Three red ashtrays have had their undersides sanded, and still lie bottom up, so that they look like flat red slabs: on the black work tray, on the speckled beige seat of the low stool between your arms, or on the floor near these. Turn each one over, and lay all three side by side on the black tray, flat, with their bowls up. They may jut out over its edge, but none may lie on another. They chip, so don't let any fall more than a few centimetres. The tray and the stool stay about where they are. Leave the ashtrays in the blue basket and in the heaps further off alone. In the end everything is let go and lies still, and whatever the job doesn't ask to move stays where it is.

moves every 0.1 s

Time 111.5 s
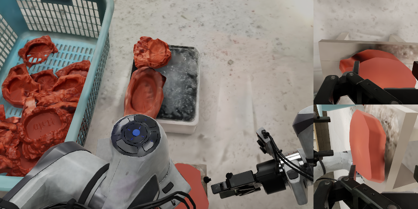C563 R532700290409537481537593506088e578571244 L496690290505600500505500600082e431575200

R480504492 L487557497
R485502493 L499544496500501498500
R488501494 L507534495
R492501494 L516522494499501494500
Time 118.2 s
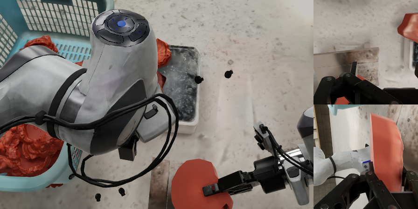C563 R527686288409537481536593508037e572572222 L487658314499600501520500598088e430573210

R507472525521494502490 L470494542
R508471535531492503490 L465494551
R508475548543488504490 L468496552
R507480556551485505490 L473499550497500499500
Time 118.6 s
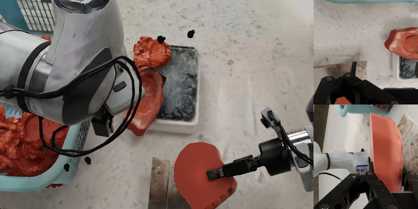C563 R529679297410539484533589532037e572572220 L476655325499600503519498598088e430572213

R505485563556483506490 L483502539497500499500
R503491569557482507490 L492503529497501499500
R501494574557482508490 L499504518
R500497577557482509490 L503503510
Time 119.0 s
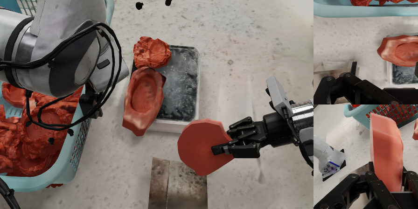C563 R531673315410542490514551585037e574571228 L470655334500600501519499598088e430571221

R500501579557482508490 L505503505
R500504579557483507490 L505503504
R499511580557483505490 L504504503
R499517580557483503490 L504504503
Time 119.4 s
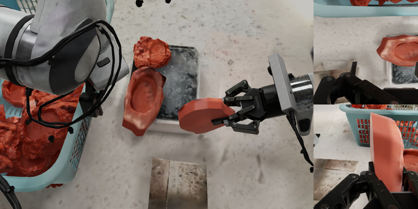C563 R532672334408539495493497600037e577572244 L470655335500600501520499598088e430571221

R498524580558483501490 L504504503
R498529580558484499490 L504503503
R497532580558484499490 L504502502
R497533579558484498490 L503501501
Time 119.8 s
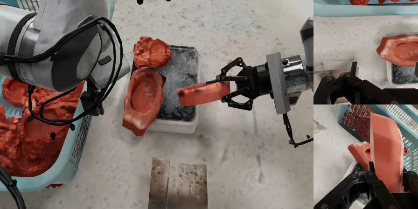C563 R532678354408540501476443578037e578576261 L470656336500600500520500598088e430571223

R496533579558484498490 L502500499
R496533579558484498490
R494535573552486498490 L500499498
R493537566547488499490
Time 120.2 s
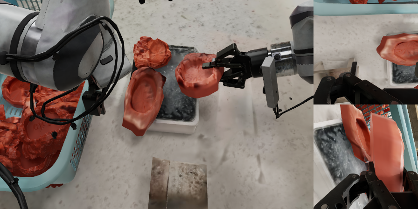C563 R532685373408539506465412531037e579583277 L471656336500600500520500598088e430571224

R491540552534492499490
R489543540525495500490
R488541527515499500490
R488539519509501501490
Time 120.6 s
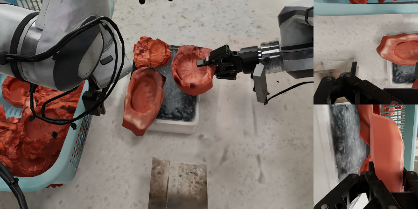C563 R530695382407537507464407508037e580591288 L471656336500600500520500598088e430571224

R489533514505502501490
R491527512504503500490
R493520511504503500490
R494516511504503500490
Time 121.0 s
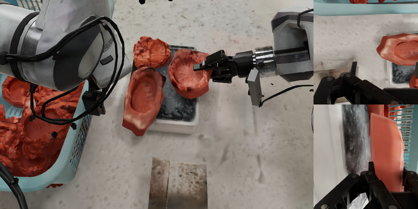C563 R528701383407536507464407506037e580594292 L471656336500600500520500598088e430571224

R495512510504503500490
R495510509503503500490
R494510509503503499514
R494511508503503499505
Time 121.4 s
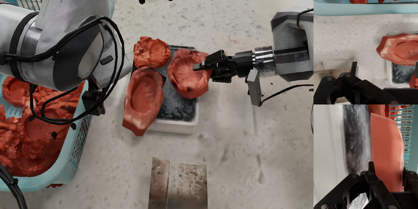C563 R528701383407537507464407506039e580595292 L471655336500600500520500598088e430571223

R492512508503503497518
R491512506502502495513
R491513505501502493518
R492513504500502491507
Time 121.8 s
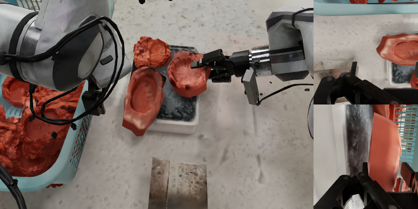C563 R527703385409540509460408505057e579595292 L471655335500600500520500598088e430571223

R494512503500502491506
R496511501499501492500
R498507499499501494500
R501506498499501496500
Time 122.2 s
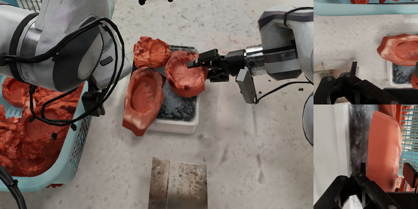C563 R525705386411544510456410504061e577595292 L471656335500600500520501598088e430571223

R502505497499501496500
R502505496498501497500
R502505496498501497500
R502504496499501497500
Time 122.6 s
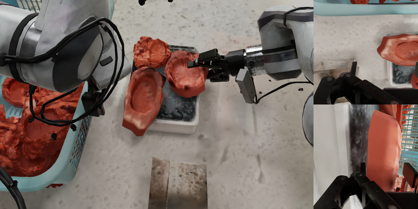C563 R525705386411545510456411505061e577595292 L471656335500600500520500598088e430571223

R501504496499500497500
R501503495
R500502495
R501501495
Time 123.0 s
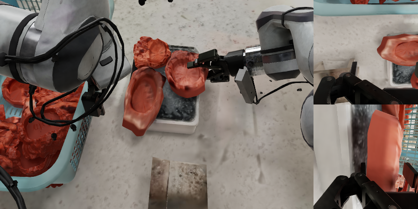C563 R525706386412546510454411506061e576594292 L471656335500600500520500598088e430571223

R501501496
R501500497
hold
hold
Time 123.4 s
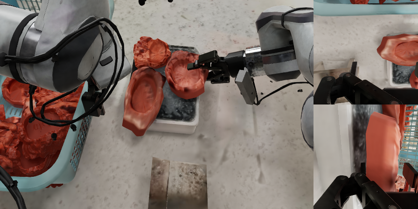C563 R525706385412547510453412506061e576594291 L471656335500600500520500598088e430571223

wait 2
R502500500
R504500500
R508499500
R512499499
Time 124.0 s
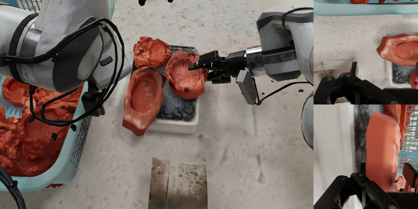C563 R526707385413548510453412506061e576594291 L471656335500600500520500598088e430571223

R514498498500500501506
R514497498500500501506
R511498497500500502511
R508500497500499502506
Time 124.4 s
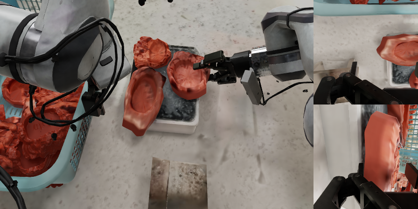C563 R530707385413549511451413506069e577594291 L471656335500600500520500598088e430571223

R504503497500499502512
R501505498500499502507
R499508499500499503514
R499510500501499503507
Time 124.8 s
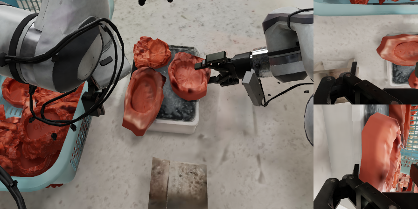C563 R531708384414549510451413507079e577594291 L471656335500600500520500598088e430571223

R502511500501499503510
R506511501501499503500
R513509501502499503500
R519507500502499503500
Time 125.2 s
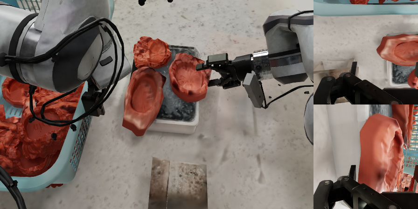C563 R533710384414549510451413508088e578594292 L471656335500600500520500598088e430571223

R519506500502498503500
R517506499502498503500
R510506500503498503500
R504506501503498502500
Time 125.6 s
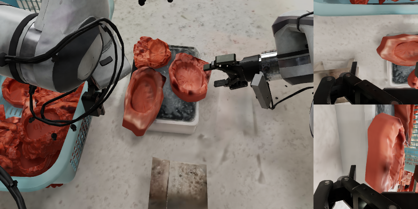C563 R538710383413549511452413508088e579594292 L471656335500600500520500598088e430571223

R500506501502498502500
R499506501502498502500
R499506501502498502500
R499506501502498502500
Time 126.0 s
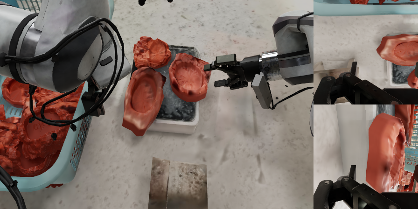C563 R538710383413549511452413508088e579595292 L471656335500600500520500598088e430571223

R499505501502498502500
R500504503
R500501504
R500499506
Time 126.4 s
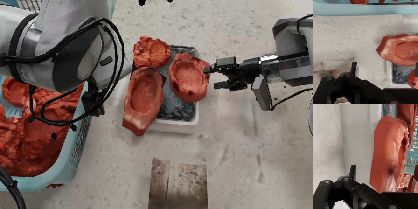C563 R538712383413548510453412506088e580596293 L471656335500600500520500598088e430571223

R500498505
R499498503
R499499501
hold
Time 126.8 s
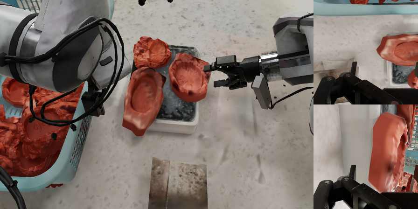C563 R538711384412547510453412505088e580596293 L471656335500600500520500598088e430571223

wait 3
R503500499
R506499499
R513495498
R518490496
R526479495
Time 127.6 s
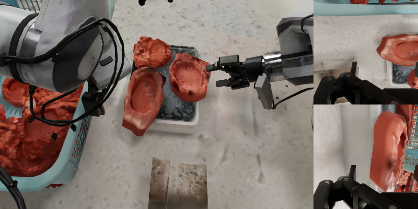C563 R540711384412546511454411506088e582596293 L471656335500600500520500598088e430571223

R532468493
R537454492
R538443491
R535442490
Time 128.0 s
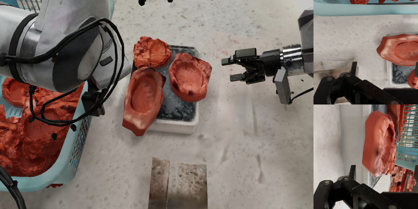C563 R551700384412546511455411504088e585593289 L471656335500600500520500598088e430571223

R531445490
R522458490
R515471491
R507484492
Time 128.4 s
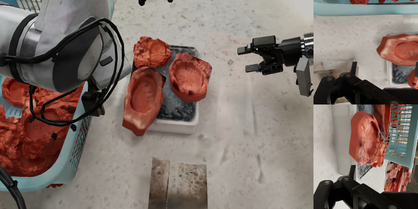C563 R558688383412546511454411504088e586588283 L471656335500600500520500598088e430571223

R503493493497500499500
R501497494497500499500
R501497494497500499500
R501497494
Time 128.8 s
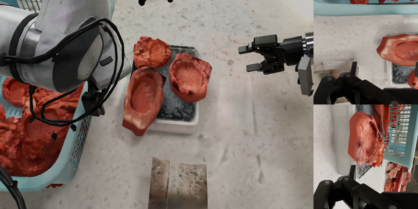C563 R558687383412546511454411504088e586587282 L471656335500600500520500598088e430571223

R501497494
R501497495
R500497496
R499497497
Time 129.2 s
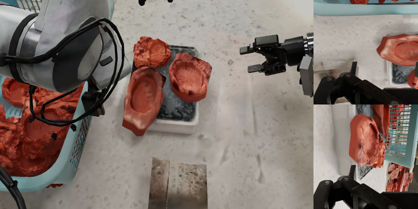C563 R559687382412546510454411506088e586587282 L471656335500600500520500598088e430571223

R498498498
R497500498
R498501498
R499502499
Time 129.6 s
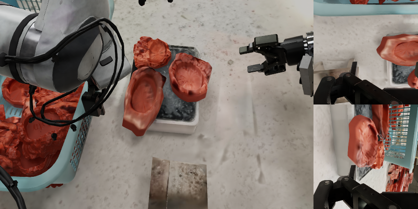C563 R558686381412547510454412506088e586587281 L471656335500600500520500598088e430571223

hold
hold
hold
hold
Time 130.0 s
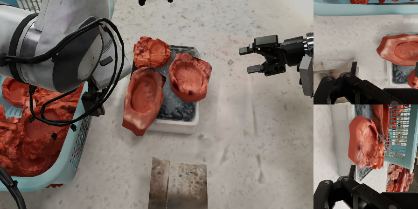C563 R558686381412547510454412506088e586587281 L471656335500600500520500598088e430571223

hold
hold
hold
hold
